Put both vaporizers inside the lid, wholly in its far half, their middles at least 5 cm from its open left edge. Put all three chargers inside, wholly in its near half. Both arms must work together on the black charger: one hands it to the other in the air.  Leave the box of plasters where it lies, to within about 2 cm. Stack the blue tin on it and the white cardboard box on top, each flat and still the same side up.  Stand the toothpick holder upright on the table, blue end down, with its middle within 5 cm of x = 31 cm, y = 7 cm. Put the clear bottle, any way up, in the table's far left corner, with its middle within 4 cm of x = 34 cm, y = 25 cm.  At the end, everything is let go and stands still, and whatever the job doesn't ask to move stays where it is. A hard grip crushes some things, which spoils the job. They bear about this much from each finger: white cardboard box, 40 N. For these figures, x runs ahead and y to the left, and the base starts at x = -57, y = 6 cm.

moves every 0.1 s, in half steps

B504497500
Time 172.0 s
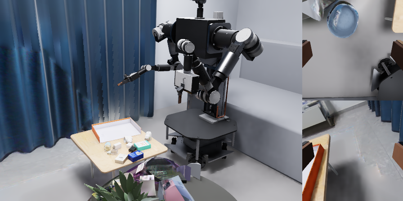C520 R434663789421537450460530586075e563644874 L544629582497600500446498584075e584625606 E500556

B508495500
B512492500
B515490501
B517489501
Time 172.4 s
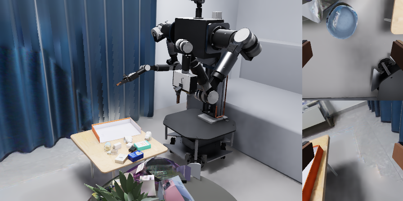C520 R431663790421537450460530586074e560644874 L541629582497600500446498584074e581625606 E500556

B517489501
B517489501
B517489501
B517489500
